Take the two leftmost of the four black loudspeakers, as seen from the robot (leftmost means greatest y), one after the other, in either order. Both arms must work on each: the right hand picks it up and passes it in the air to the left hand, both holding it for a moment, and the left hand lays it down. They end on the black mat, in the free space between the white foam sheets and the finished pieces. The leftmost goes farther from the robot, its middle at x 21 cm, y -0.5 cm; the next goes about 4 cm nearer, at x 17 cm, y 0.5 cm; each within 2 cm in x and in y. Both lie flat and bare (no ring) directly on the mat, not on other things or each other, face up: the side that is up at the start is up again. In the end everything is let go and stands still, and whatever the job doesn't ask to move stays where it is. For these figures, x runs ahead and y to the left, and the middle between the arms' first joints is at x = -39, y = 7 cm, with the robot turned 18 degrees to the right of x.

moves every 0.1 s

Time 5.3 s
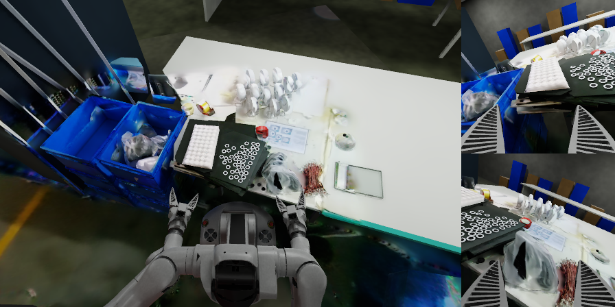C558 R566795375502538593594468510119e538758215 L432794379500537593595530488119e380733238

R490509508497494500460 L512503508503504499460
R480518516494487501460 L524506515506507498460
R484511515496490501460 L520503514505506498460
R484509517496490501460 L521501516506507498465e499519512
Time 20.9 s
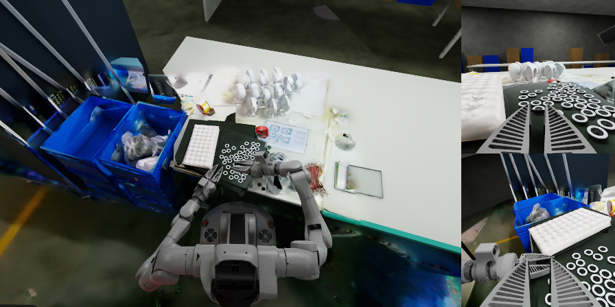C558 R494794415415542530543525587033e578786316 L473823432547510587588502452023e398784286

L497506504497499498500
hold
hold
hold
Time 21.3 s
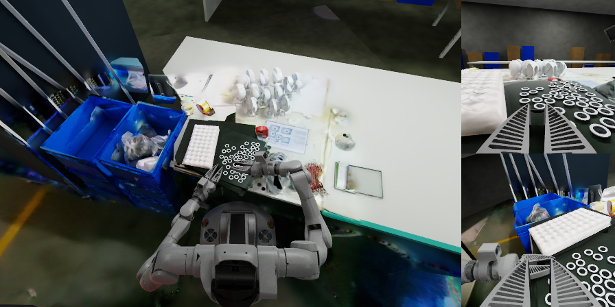C558 R494794415415542530543525587033e578786316 L473824432547511587588500453023e399784286

hold
L500503501
L500506500
L500506500
L502504499
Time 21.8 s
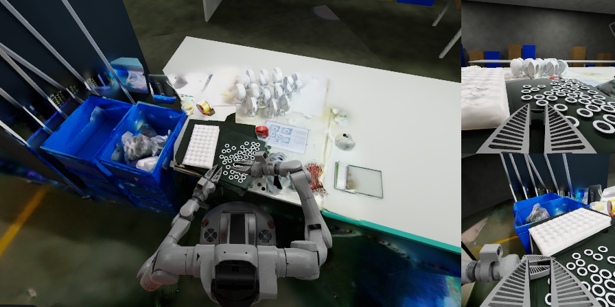C558 R494794415415542530543525587033e578786316 L472826433546512588588499453023e399785286

L503503499
L503502499
L502501499501501500514
L502501499501501500508
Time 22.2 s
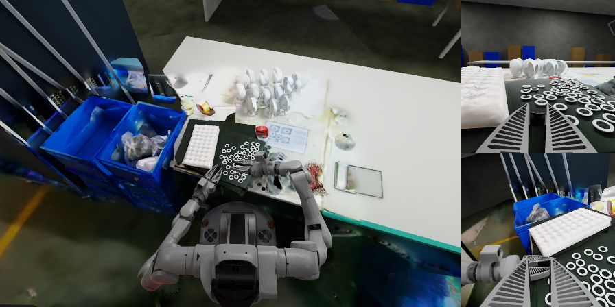C558 R494794415415542530543525587033e578786316 L473826433547511588588500453029e400785287

hold
L502501499
L502501499
L501501499
L501495499
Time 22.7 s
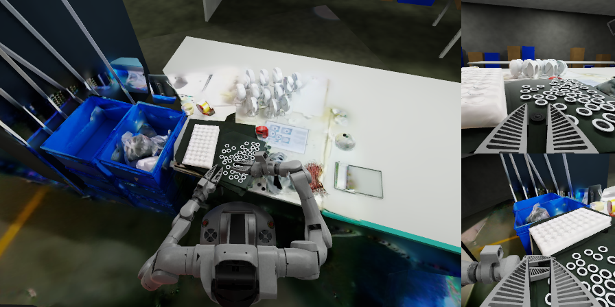C558 R494794415415542530543525587033e578786316 L473826433547510587588500452031e400785286

L501489499
L507480485505501503510
L513475471511502506510
L518473462514504507506
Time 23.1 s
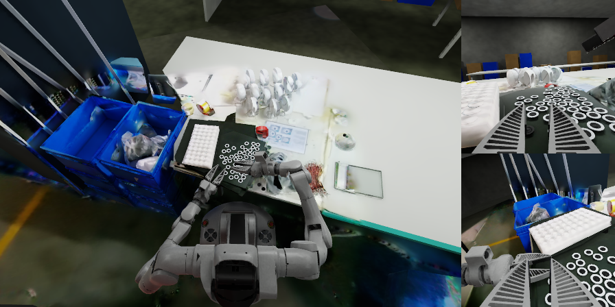C558 R494794415415542530543525587033e578786316 L477817426549504587586510451039e398784282

L519474461513504507500
L519473461513504507500
L520473460514504506500
L511484475508502503500
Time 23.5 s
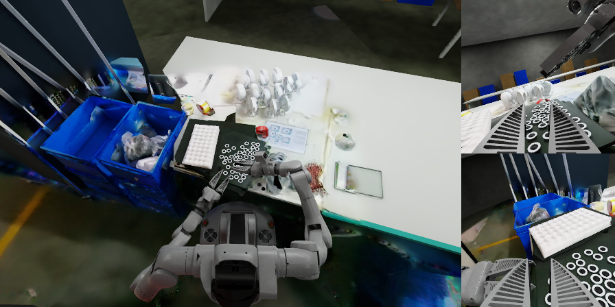C558 R494794415415542530543525587033e578786316 L484807412554493584582527450039e396782276

L503496491
hold
hold
hold
R511511498499506497500
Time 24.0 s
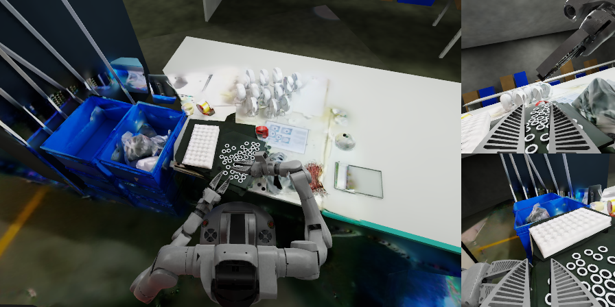C558 R495794416415543532544524586033e578787315 L485806411554492584582527450039e396782275

R521522496499512494500
R519526493498511495500
R517527491498511495500
R522529493498513493500
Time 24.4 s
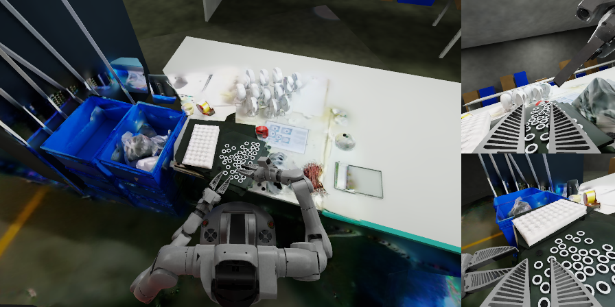C558 R504802415426550545560520577033e577791306 L485807410554492584582527450039e396782275

R518525492498511495500
R518525492498511495500
R522528493498513494500e492509470
R518524492498511495500e494507474
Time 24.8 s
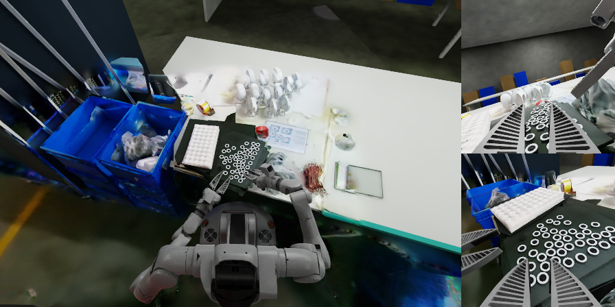C558 R513811413439557555574515566033e574794296 L485807410554492584582527450039e396782274

R518524492498511495500
R522527492498514494500
R519524493498512495500
R517524491498511496500
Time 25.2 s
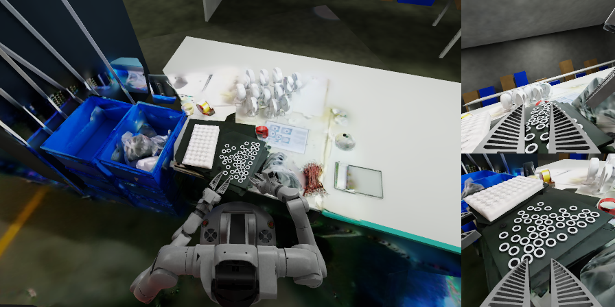C558 R522820411454562564585510552033e569796287 L485807410554492584582527450039e396782274

R519525492499511495500
R516524491498511495500
R507515494499506498500
R505512495499505498500e495500489
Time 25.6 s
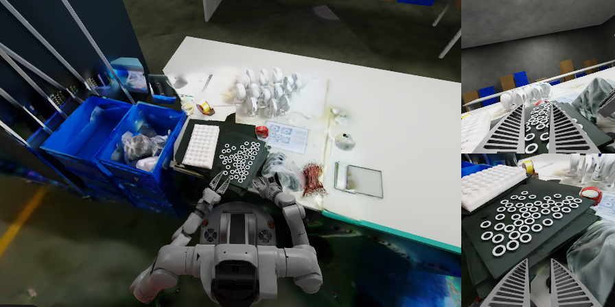C558 R528826409466565568591505541033e564797280 L485807410554492584582527450039e396782274

R509512496499506497500
R507512495499505498500
R505511495499504499500
R504509497499504499500
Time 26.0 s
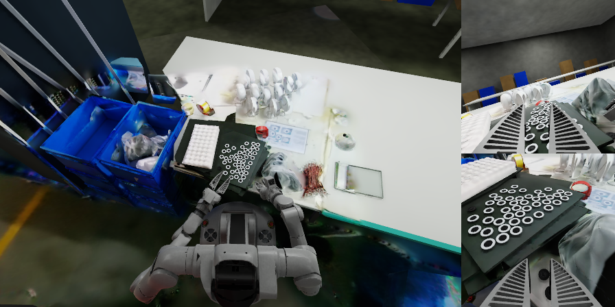C558 R532830408472566569593502535033e562797277 L485807410554492584582527450039e396782274

R503507498500503499500
R503506498500503499500
R503506498500503499500
R502505498499503499500
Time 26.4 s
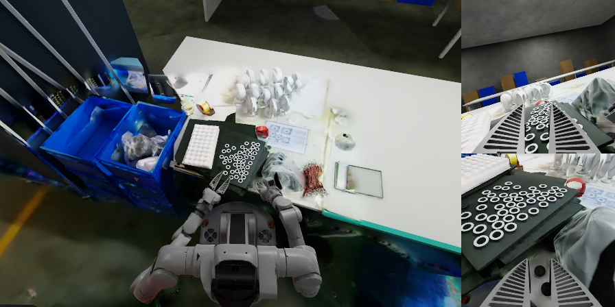C558 R534832408476567570595500532033e561797276 L485807410554492584582527450039e396782274

R502505498
R501504498e501500497
R500502499
R501502499
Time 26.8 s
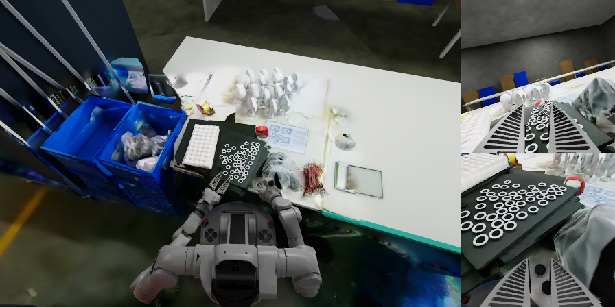C558 R533833408477568570595501531033e560797275 L485807410554492584582527450039e396782274

R501502499
R501502499
R501502499
hold
hold
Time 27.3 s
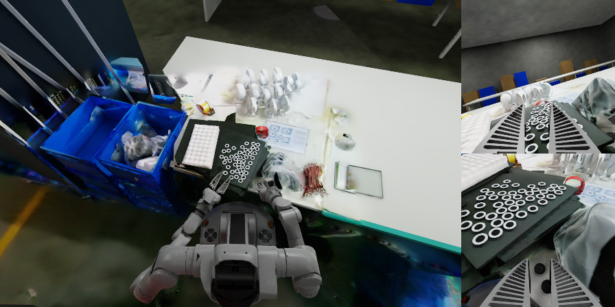C558 R534833407477568570595500531033e560797275 L485807410554492584582527450039e396782274

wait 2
R498510504
R497517507
R496518506
R498515506
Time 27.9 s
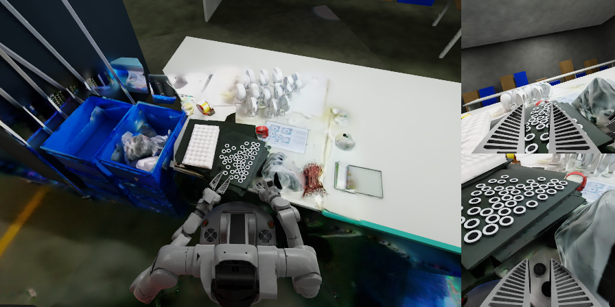C558 R533839410477568570595501530033e560797275 L485807410554492584582527450039e396782274

R499509503
R499507502
R499507503
R498508502
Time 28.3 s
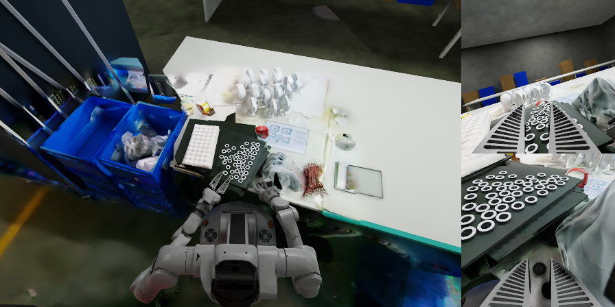C558 R533842411477568570595501530033e560797274 L485807410554492584582527450039e396782274

R498506502
R499505502
R499504502
R499504502
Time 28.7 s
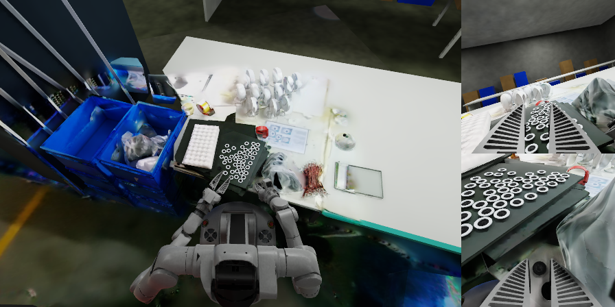C558 R533844411477568570595501530033e560797274 L485807410554492584582527450039e396782274

R498504502
R498503502
R499501502e506500501
Re506500501
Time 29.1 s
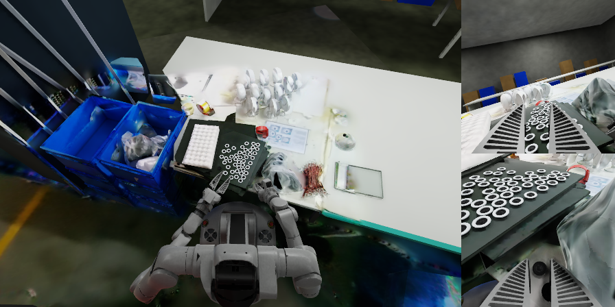C558 R532845412477567570595501530033e561797274 L485807410554492584582527450039e396782274

hold
hold
hold
R499500501500500499495
R499500501500501499495
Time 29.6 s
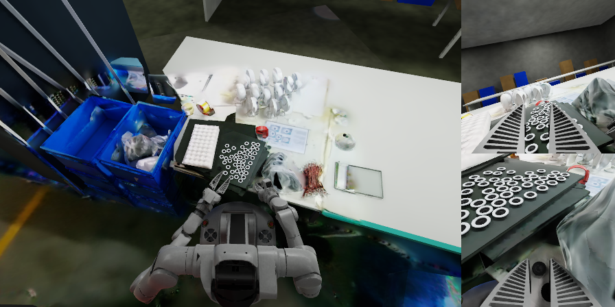C558 R533845412478567570595500530030e562797274 L485807410554492584582527450039e396782274

R499500500500500500494
R499500500500500500494
R498500500500500500494
R499500500500500500494
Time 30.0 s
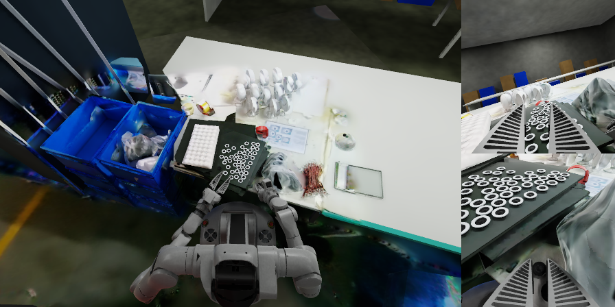C558 R533845412478567570595500530022e561797274 L485807410554492584582527450039e396782274

R499500500500500500494
R499500500500500500495
R499500500500500500495
R500493497500500500507
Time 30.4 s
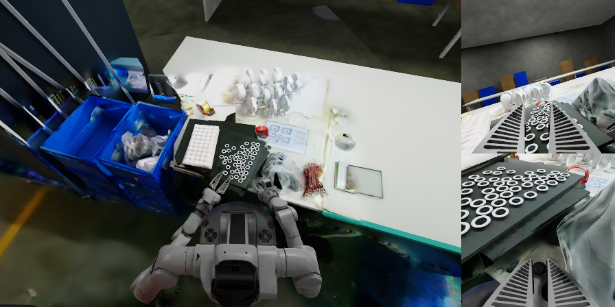C558 R532845412478568570595500530022e561797274 L485807410554492584582527450039e396782274

R501486495
R500474492
R500467489
R488463493501493505500
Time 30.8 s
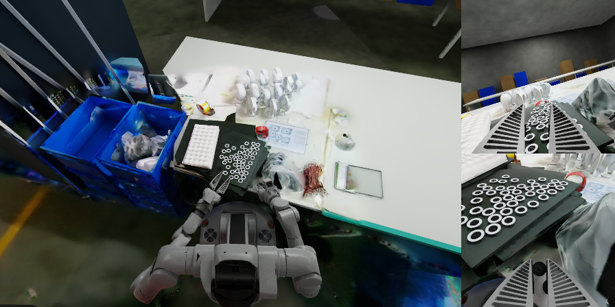C558 R531835408476568570595501532022e562797276 L485807410554492584582527450039e396782274

R477463499502486508500
R473467505502482508500
R470470507502482508500e537493531
R470471511503483508500
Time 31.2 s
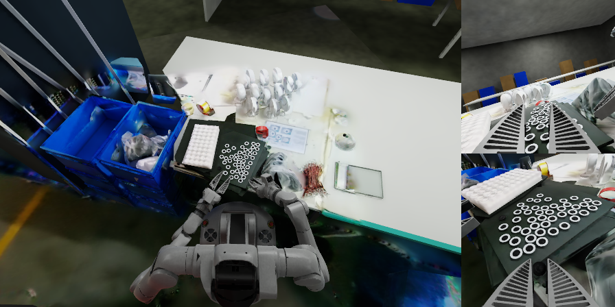C558 R518823408451562561584513553022e573796285 L485807410554492584582527450039e396782274

R471471512503483507500
R470471511503482508500
R468471510503482509500
R469471510503483508500
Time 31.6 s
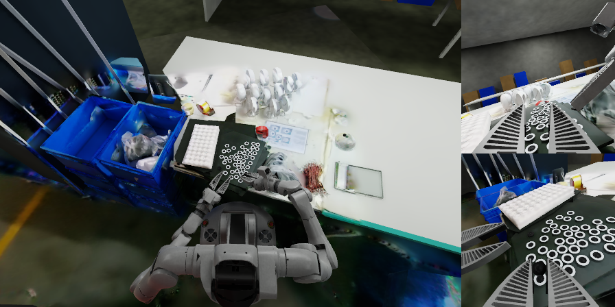C558 R505814411430553548566521573022e582791297 L485807410554492584582527450039e396782274

R469470511503483508500
R469469511503482509500e511483540
R469469512503483509500
R478474512503491505500
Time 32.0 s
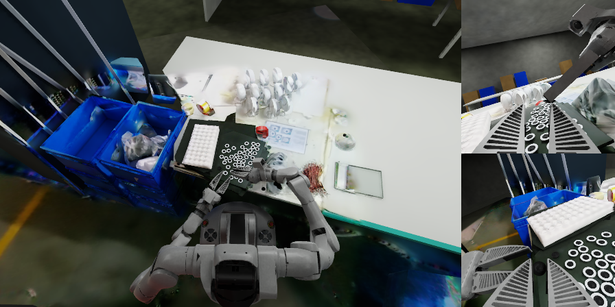C558 R492804413415544531545526586022e585786311 L485807410554492584582527450039e396782274

R485478511503497502500
R490487504
R495494501
R498498500
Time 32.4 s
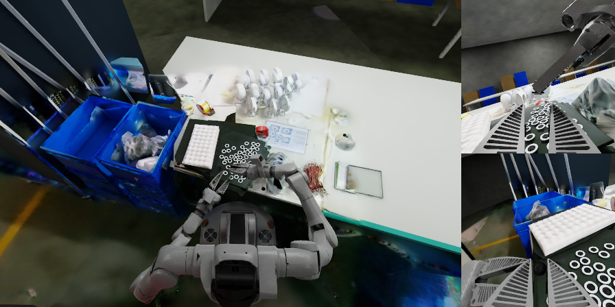C558 R489801415415542530543524587022e583785314 L485807410554492584582527450039e396782275

R498498499
R498498499
R498498499
R499498500
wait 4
L508492508
L515484516
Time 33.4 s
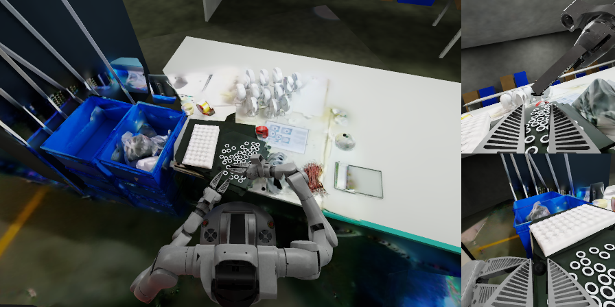C558 R489800415414542530543524587022e583785315 L486805412554492584582527450039e397782275

L515484516
L512488513
L507495507
L503498503
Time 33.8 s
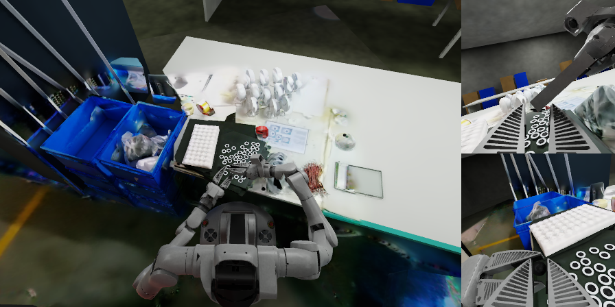C558 R489800415414542530543524587022e583785315 L490801416554492584582527450039e398783278

L502501501500500500495
L502501501500500500495
L502501501500500500494
L501501500500500500494
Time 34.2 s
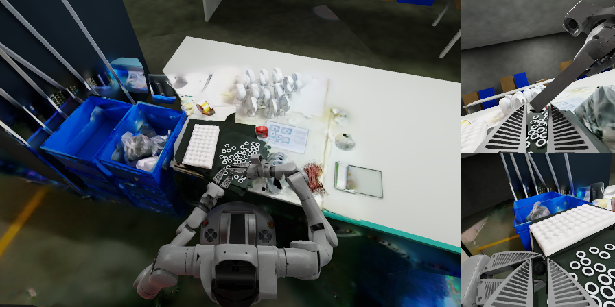C558 R489800415414542530543524587022e583785315 L490801416554492584582527450032e398784278

L500501500500500500494
L500501500500500500494
L500500500500500500494
L500499500500500500494
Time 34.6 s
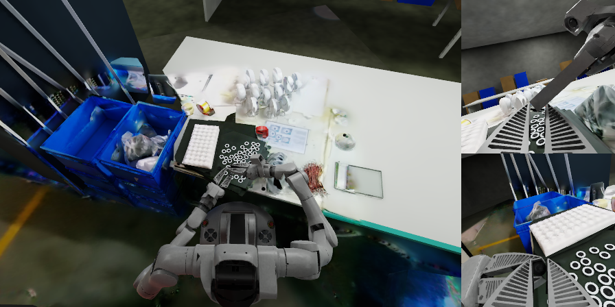C558 R489800415414542530543525587022e583785315 L490801416553492584582527450024e398784278

L501500500500501500494
L501500499500501500494
L501500499500501500495
L501499499500500500495
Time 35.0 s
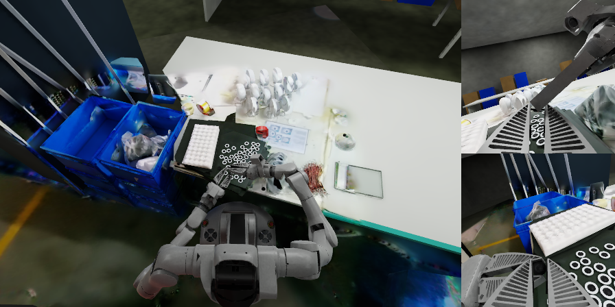C558 R489800415414542530543525587022e583785315 L490801416553492584582528450022e398784278

L501499499500500500507
hold
hold
hold
R499500499500500500514
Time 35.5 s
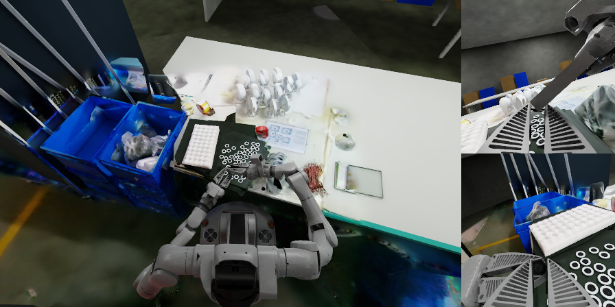C558 R489800415414542530543525587024e583785315 L490801416553492584582528450022e398784278

R499500499500500500513
R500500499500500500508
hold
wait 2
R503496500
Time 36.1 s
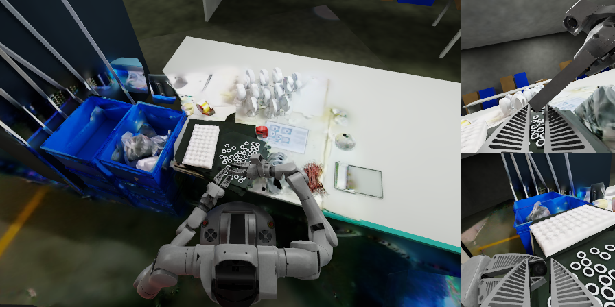C558 R489800415414542530543524587033e583785315 L490801416554492584582528450022e398784278

R506491500
R520482504500501499532
R531475506500500499532
R523484506500500499518
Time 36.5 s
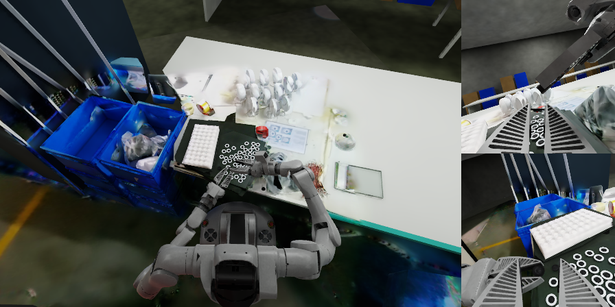C558 R494793415414541530542525587062e586783316 L490801416554492584582528450022e398784278

R511495504
R504500502
R504499502
R504499502
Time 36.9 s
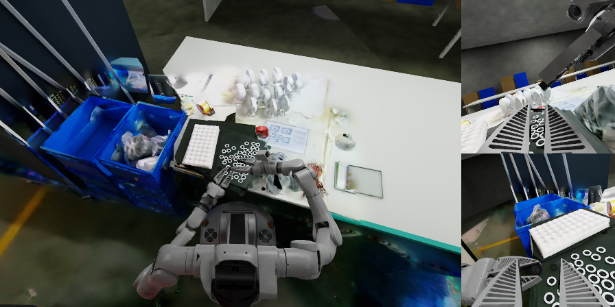C558 R496792416414542530542525587064e587782317 L490801416554492584582528450022e398784278

R503499502
R502500501
hold
hold
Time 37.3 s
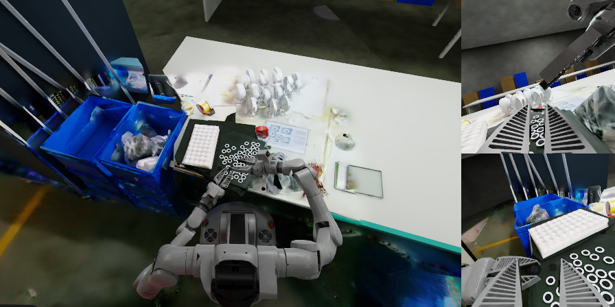C558 R497792416414542530543525587064e588781317 L490801416554492584582528450022e398784278

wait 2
L488515507494499498500e502501497
L463547517482495493500e508504490
L446571517474492487500e513507484
L458562506477494487500e513507485
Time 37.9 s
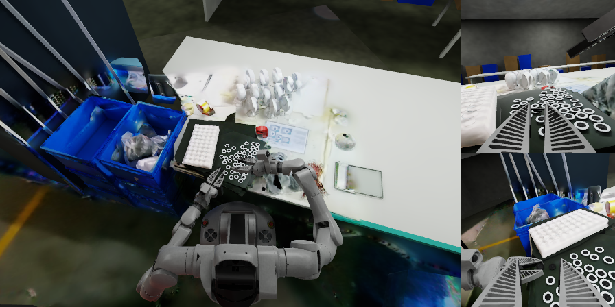C558 R497792416414542530543525587064e588781317 L476818422548507587587507451022e401785275

L482531500489497493500e507504492
L496509499497499498500
hold
hold
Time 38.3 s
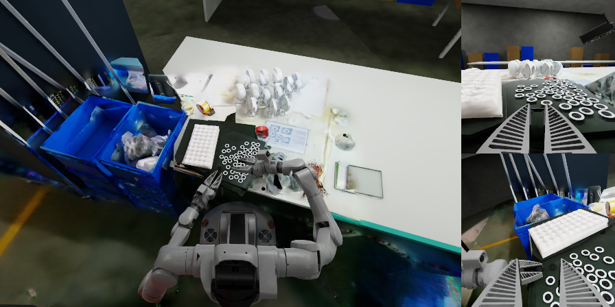C558 R497792416414542530543525587064e588781317 L473823422547511587588501452022e402786273

hold
L499503501
L499506501
L500504501
L501501501
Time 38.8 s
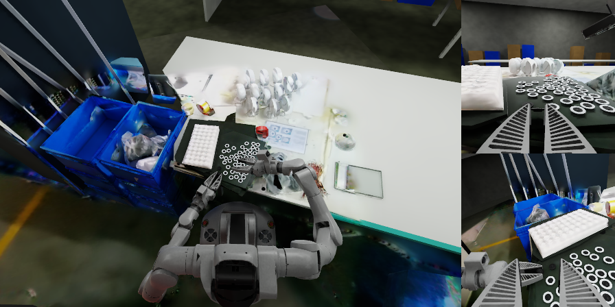C558 R497792416414542530543525587064e588781317 L472826421547512588588500453022e402786273

L502500501
L502499501
L501498501501501500514
L501498501501501500509
